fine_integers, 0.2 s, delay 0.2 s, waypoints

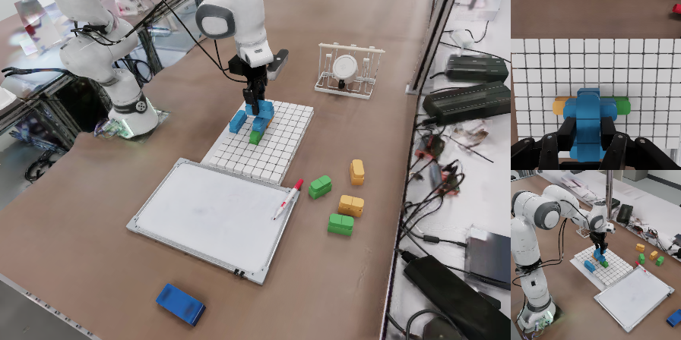R 509 91 134, 1 0 -100, 2 -100 0, 30. Camera 879 -602 722, -34 56 -76, 91 41 -11
50909,9077,13421,31392,271,79,3039

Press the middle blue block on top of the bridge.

50852,9013,12998,31422,181,18,0
